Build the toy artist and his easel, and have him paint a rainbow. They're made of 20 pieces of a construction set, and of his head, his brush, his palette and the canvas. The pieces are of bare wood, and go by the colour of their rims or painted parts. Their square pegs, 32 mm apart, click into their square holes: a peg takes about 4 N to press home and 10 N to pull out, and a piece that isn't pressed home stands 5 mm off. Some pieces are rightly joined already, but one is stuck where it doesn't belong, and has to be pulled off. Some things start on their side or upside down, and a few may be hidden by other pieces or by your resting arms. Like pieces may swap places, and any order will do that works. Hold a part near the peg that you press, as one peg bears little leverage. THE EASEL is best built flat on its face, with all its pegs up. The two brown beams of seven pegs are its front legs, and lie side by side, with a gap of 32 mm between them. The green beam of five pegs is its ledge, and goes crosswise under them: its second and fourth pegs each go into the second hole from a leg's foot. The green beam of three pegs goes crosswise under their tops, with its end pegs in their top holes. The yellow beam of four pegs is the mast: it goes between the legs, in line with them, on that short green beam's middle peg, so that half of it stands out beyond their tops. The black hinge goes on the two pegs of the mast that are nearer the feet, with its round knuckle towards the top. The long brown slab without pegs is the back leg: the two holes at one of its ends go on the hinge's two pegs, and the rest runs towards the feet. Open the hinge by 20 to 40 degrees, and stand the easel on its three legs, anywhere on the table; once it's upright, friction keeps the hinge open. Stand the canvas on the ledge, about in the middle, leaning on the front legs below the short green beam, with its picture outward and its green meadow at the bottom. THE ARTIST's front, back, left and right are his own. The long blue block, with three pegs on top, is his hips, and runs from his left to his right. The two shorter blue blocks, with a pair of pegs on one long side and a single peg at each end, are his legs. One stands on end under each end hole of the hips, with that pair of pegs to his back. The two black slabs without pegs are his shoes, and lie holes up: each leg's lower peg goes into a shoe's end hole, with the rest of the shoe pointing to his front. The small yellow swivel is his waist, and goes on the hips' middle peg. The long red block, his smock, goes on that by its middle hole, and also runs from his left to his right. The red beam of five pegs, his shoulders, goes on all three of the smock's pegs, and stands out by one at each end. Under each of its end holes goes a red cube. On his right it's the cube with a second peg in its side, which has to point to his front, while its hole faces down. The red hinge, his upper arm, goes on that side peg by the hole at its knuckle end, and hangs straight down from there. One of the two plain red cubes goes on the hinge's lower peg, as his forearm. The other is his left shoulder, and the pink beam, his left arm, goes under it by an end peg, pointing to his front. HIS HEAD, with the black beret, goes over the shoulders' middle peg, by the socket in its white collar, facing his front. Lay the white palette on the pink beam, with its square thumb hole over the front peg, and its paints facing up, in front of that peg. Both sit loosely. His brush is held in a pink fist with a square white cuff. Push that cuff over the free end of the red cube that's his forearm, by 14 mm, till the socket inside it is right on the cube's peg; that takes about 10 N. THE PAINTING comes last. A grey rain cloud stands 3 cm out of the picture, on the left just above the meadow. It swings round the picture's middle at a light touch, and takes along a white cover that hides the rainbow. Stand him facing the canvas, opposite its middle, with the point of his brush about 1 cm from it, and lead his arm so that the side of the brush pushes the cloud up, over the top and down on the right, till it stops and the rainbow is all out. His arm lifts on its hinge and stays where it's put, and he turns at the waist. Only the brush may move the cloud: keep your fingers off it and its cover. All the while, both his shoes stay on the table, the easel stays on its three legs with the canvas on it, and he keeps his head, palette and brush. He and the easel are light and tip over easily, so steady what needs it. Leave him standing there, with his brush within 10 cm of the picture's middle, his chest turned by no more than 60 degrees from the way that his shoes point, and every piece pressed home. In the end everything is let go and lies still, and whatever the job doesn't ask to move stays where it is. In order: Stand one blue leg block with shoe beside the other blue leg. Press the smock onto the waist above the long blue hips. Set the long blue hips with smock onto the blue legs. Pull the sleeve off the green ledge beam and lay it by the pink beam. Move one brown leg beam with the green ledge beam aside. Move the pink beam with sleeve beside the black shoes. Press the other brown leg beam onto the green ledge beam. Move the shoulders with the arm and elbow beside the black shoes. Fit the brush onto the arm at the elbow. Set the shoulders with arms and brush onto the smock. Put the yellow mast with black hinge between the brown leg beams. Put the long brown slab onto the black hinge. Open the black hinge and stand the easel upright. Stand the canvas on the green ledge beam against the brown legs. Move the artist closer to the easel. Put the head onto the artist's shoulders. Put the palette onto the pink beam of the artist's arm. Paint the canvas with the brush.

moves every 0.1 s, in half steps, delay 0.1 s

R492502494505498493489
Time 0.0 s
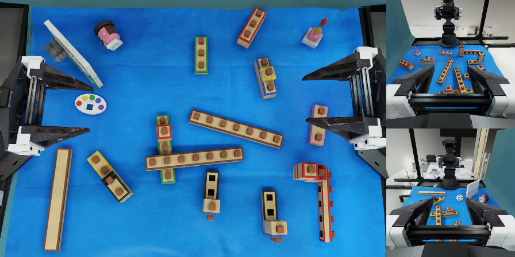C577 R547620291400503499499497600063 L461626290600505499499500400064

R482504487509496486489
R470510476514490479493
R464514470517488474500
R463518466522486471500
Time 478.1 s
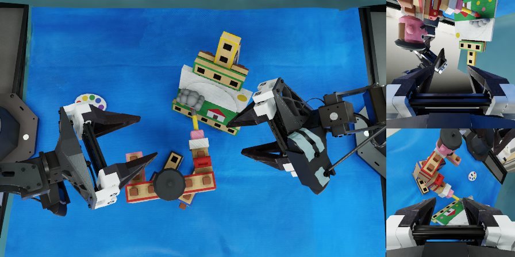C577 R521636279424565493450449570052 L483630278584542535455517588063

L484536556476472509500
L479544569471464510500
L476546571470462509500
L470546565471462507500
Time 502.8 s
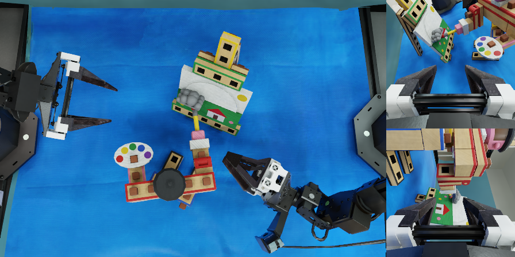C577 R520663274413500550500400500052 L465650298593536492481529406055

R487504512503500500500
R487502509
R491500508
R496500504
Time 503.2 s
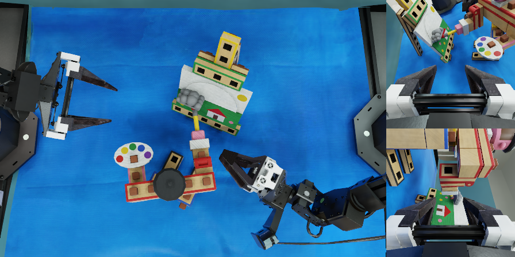C577 R518665275413500550499400499052 L465650298593536492481529406055

R497496503
R498496504
R499496501
R499496501
R499496501
R497496503
R498496504
R498496504
R498498504
R499498501
R498498504
R490494512504502502500
R478492520511502503500
R472494526511500503500
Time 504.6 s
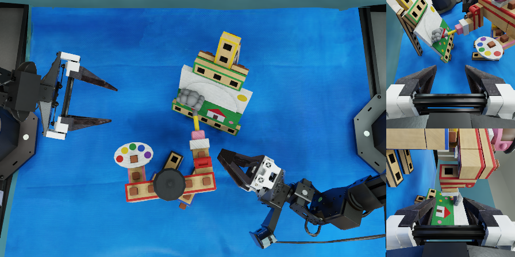C577 R517665276413499550500400497052 L465650298593536492481529406055

R471496527508500500500
R480496516
R484496512
R484496509503498500500
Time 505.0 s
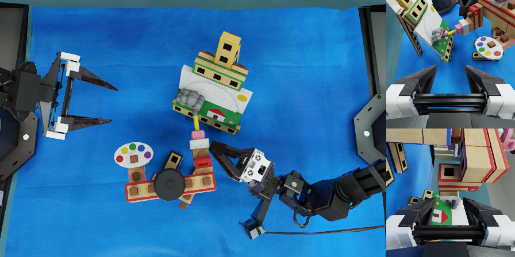C577 R512664280413496550500400493052 L465650298593536492481529406055

R487498509
R485498511
R486498508
R484498509
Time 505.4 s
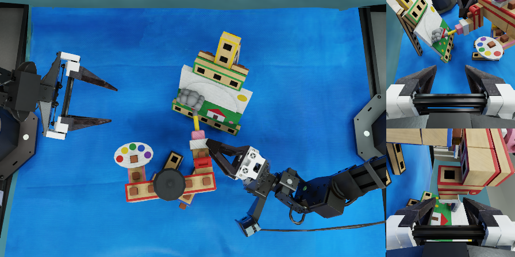C577 R510664281413496549500400492052 L465650298593536492481529406055

R485496511
R484496509
R490496507
R497496506
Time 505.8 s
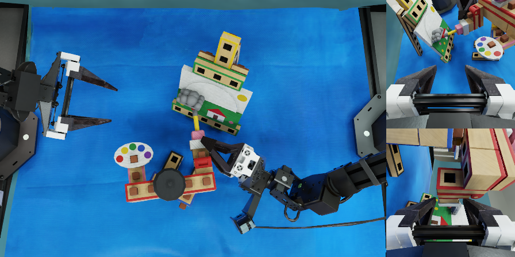C577 R508664282413496549500400491052 L465650298593536492481529406055

R499496501500500503495
R500496500500500503495
R500496500500500503495
R499496501499500501495
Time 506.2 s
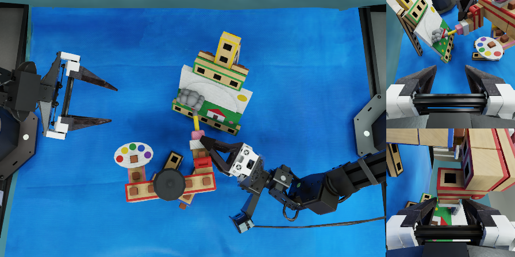C577 R508664283413496549500400491048 L465650298593536492481529406055

R499498501499500501495
R499496499499500501495
R500496500499500501495
R501498501499500501495
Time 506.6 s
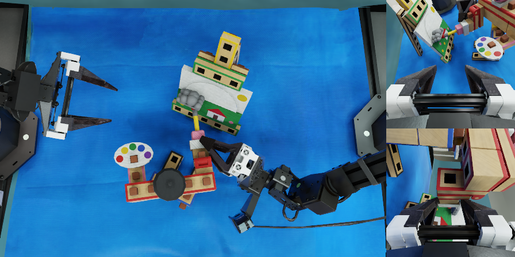C577 R507664283413495550500400491041 L465650298593536492481529406055

R499496501499500501495
R499496501499500501495
R499496501499500501495
R500496500500500500495
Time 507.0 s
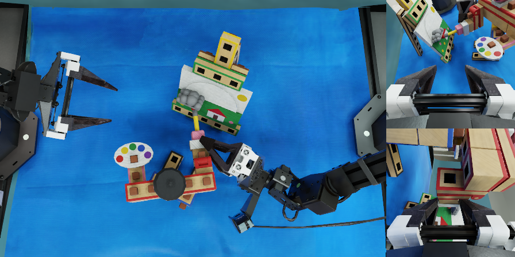C577 R507664283413496550500400491038 L465650298593536492481529406055

R500496500499500501508
hold
R500496500
R500496500
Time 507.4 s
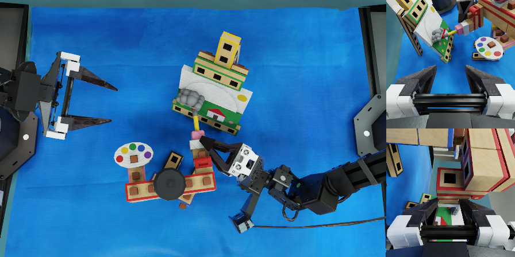C577 R507664283413496550500400491037 L465650298593536492481529406055

R499496501
R500496500
hold
R500496500
hold
hold
R500496500
R500496500
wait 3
R499496501
R500496500
hold
R500496500
R503496503507500502500
R505500509517502501500
R507500507521502502500
R504502510523502501500
R504502507523500501500
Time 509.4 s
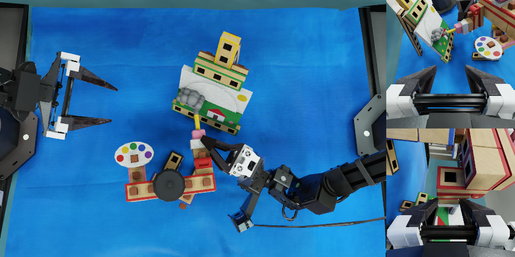C577 R508663283414490550502401485038 L465650298593536492481529406055

R504502507524500500500
R505500509524502500500
R505500509524502500500
R507500507523502498500
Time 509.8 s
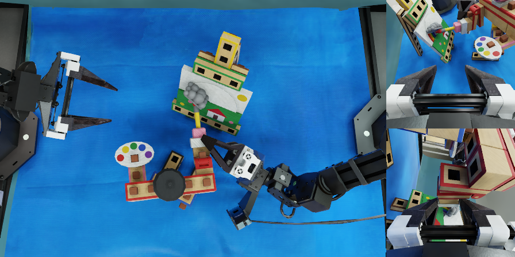C577 R508662284414483549504404473038 L465650298593536492481529406055

R510500505523502498500
R514500501521504497500
R516502494523504495500
R517498489514506495500
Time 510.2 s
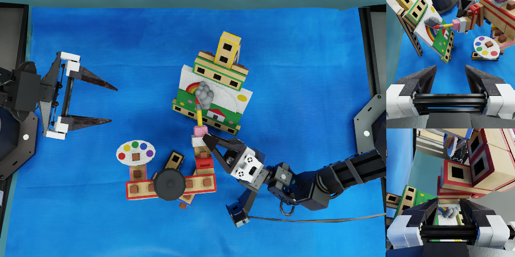C577 R509660284415477548504407463038 L465650298593536492481529406055

R518496487505506493500
R516496485497506494500
R515492484493506498500
R516494482494506497500
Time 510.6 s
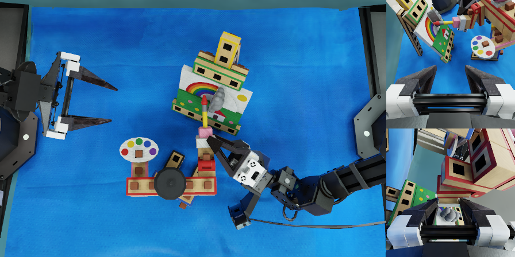C577 R511660283417479552499408461038 L465650298593536492481529406055

R515496481496506496500
R512496481494506497500
R511496479493504498500
R511500479489504500500
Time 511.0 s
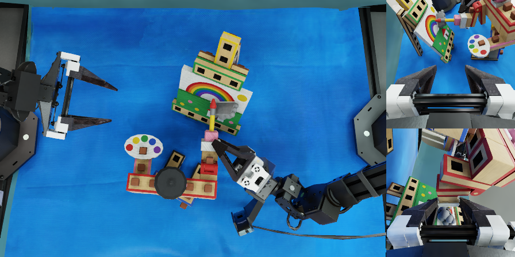C577 R514660281419482556496407465038 L465650298593536492481529406055

R508500479487504501500
R505504482490502501500
R503508486
R502514487
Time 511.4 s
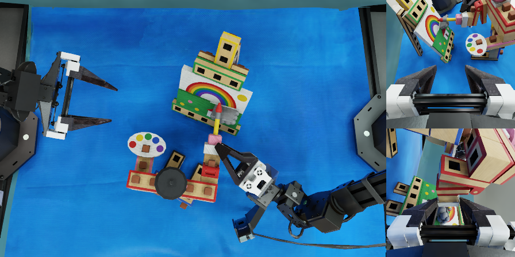C577 R515661280421486560495405471038 L465650298593536492481529406055

R502514490500498497500
R502512490
R500512489
R500512492
R500510494504498496500
R500510494
R502510496
R500510494
R500510494
R502510496
R500510494
R500510497
R500510494
R502510496
R502510496
R500510494
R500510494
R500510494
R501500499501500499490
R503490506501500501490
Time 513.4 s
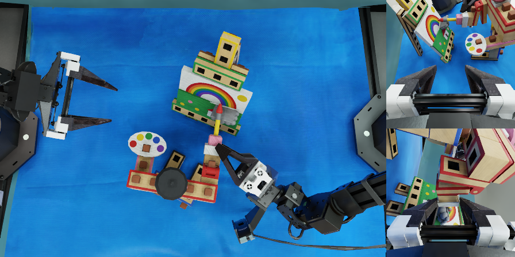C577 R515661279422486560495404472038 L465650298593536492481529406055

R501490504500500503517
R503492503500500503518
R504492504501500501512
R503492503
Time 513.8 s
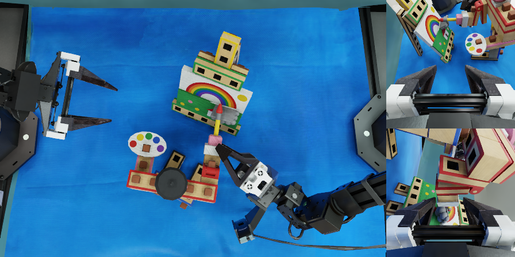C577 R515661279422486560496404472053 L465650298593536492481529406055

R503492503
R503494503
R503496503
R512498495
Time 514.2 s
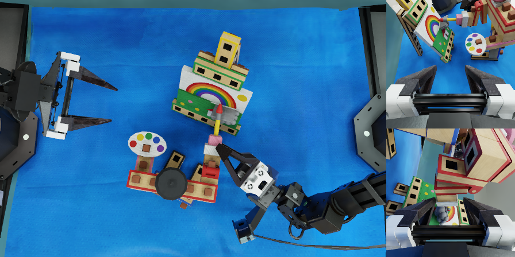C577 R515661279422485560496404472053 L465650298593536492481529406055

R522500485500500503500
R534498474
R540498466
R541494468
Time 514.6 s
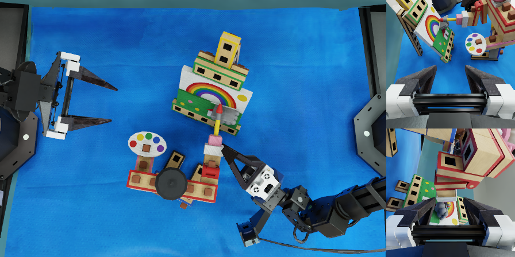C577 R518661277422485561497404472053 L465650298593536492481529406055

R538490473
R531490480
R523492484
R519492488
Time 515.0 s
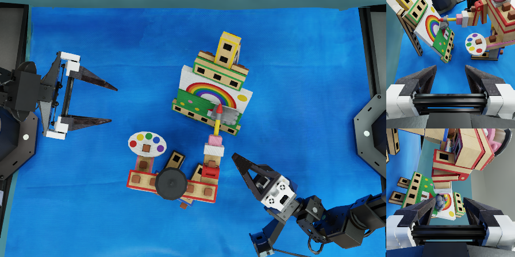C577 R524659273422485561497404472053 L465650298593536492481529406055

R517494489
R517494489
R516494491
R509502492503500497500
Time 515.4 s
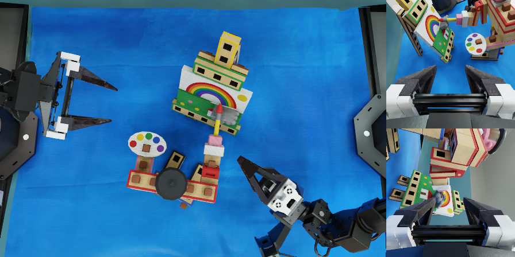C577 R527658271422485561497404473053 L465650298593536492481529406055

R502506496
R501506499
R500506497
R500506497
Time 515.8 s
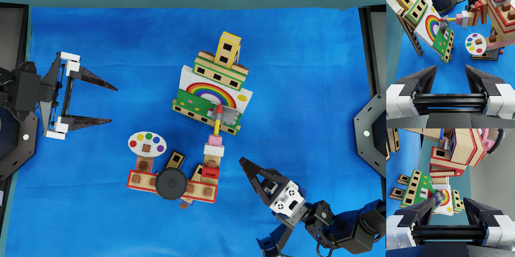C577 R527658271422485561497404472054 L465650298593536492481529406055

R500506497
R500506497
R500506497
R500506500
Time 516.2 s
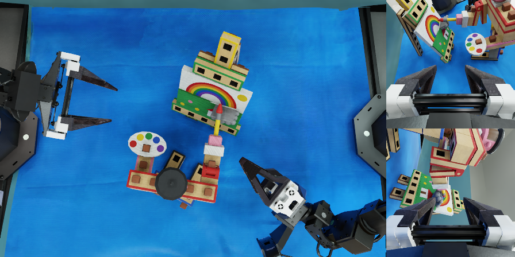C577 R527658271422485561497404472054 L465650298593536492481529406055

R500504500
R500504497
R501504499
R500504500
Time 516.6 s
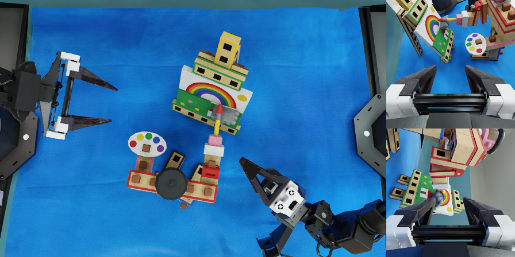C577 R527658271422485561497404472054 L465650298593536492481529406055

R500504497
R500504500
R500504500
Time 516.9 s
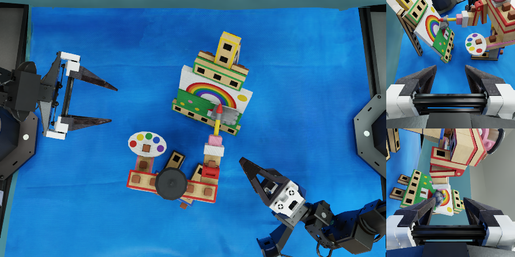C577 R527658271422485561497404472054 L465650298593536492481529406055

R501504499
R501504499
R501504499
R500506497
R501504499
R500504497
done
